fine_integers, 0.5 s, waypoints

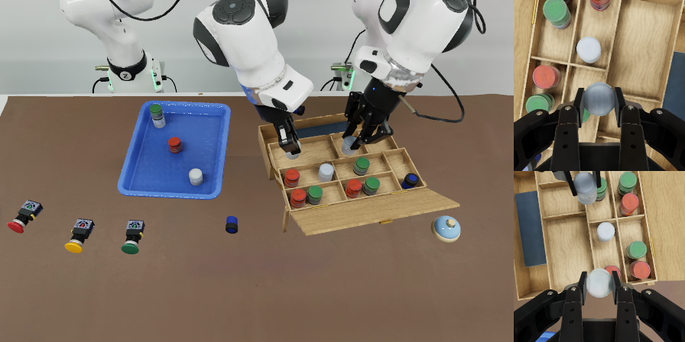R 499 76 202, 1 36 -93, 100 4 2, 33. L 473 213 182, 14 -32 -94, -93 -36 -1, 33. Camera 1050 -25 873, -58 2 -81, 2 100 1
49886,7639,20159,-19845,-20676,-3942,3286,47318,21292,18205,24076,-16567,4382,3295

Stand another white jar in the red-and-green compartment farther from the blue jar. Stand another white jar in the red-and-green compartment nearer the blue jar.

56394,16752,17257,-20180,-20447,-3538,1987,53961,29846,17249,23980,-16603,4232,1966
